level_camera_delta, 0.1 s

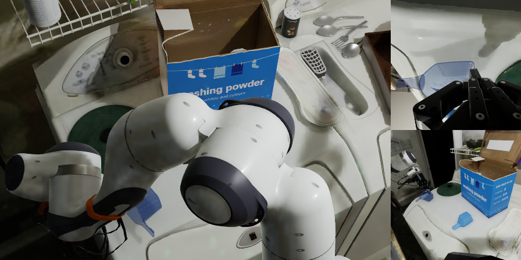R -178 1156 604, 47 84 27, -52 2 85, 2. Camera 1193, 0 82 57, 100 0 0

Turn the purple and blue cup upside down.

R503508515505500490498
